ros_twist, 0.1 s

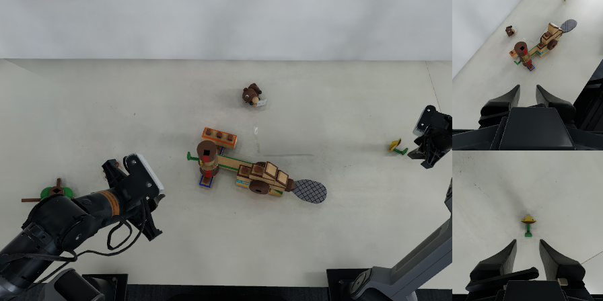R 376 -512 56, 14 21 -97, 82 -57 0, 41. L 193 151 231, 46 -35 -82, -79 -58 -20, 29. Camera 2 2 849, 42 1 -91, 1 -100 0

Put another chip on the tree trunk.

right_twist: {linear: {x: 0.002, y: 0.006, z: -0.013}, angular: {x: 0.00, y: 0.00, z: 0.00}}
right_gripper: {position: 0.040}
left_twist: {linear: {x: 0.000, y: 0.000, z: 0.000}, angular: {x: 0.00, y: 0.00, z: 0.00}}
left_gripper: {position: 0.030}
